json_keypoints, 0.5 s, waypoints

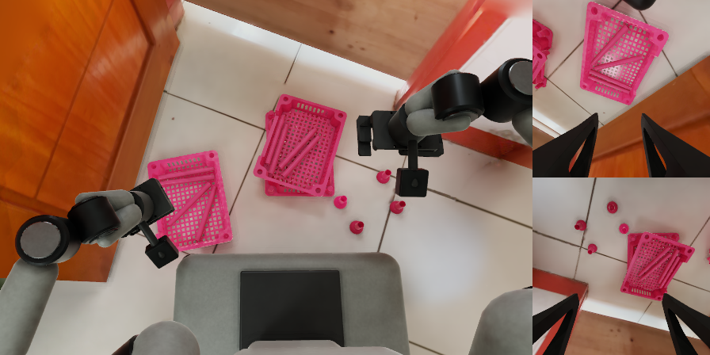R 361 -173 336, 2 1 -100, 2 100 1, 89. L 280 266 247, 24 -4 -97, -48 87 -15, 47. Camera 121 57 942, 30 -2 -95, -1 -100 1
{"right": {"points": [359.2, -175.0, 456.0, 360.0, -227.8, 335.2, 362.3, -118.7, 336.8]}, "left": {"points": [251.2, 270.1, 363.2, 264.4, 294.6, 241.9, 296.3, 236.9, 252.0]}}

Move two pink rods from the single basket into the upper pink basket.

{"left": {"points": [262.6, 294.9, 259.7, 255.4, 304.7, 135.6, 314.9, 274.8, 148.3]}}
